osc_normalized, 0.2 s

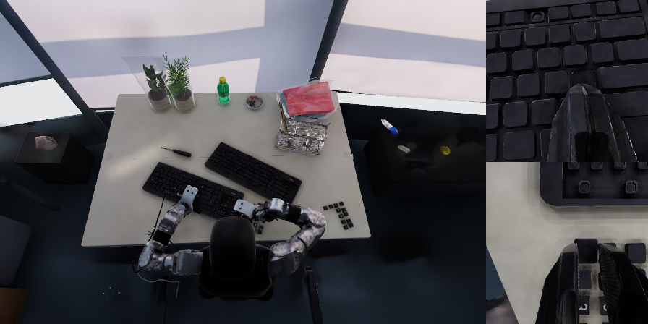R 204 -34 46, 17 47 -86, 93 -36 -2, 14. L 305 169 23, 68 -34 -66, -47 -88 -3, 0. Camera -108 -10 1129, 46 -2 -89, -2 -100 1

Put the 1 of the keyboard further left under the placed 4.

[-0.017, -0.021, -0.080, 0.010, -0.002, 0.002, 1.00, 0.000, 0.000, 0.000, -0.011, 0.004, 0.001, 1.00]
